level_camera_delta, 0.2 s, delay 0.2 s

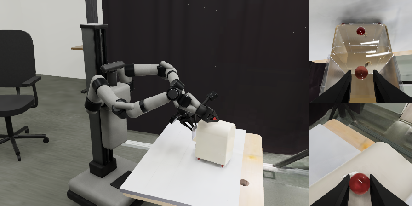R 303 537 1242, 79 55 27, 32 0 -95, 27. L 207 614 1302, 49 81 -33, 54 1 84, 29. Base. Camera 764, 0 34 94, 100 0 0

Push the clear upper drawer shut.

R500500500500500500494 L515503490501500500501 B500500500
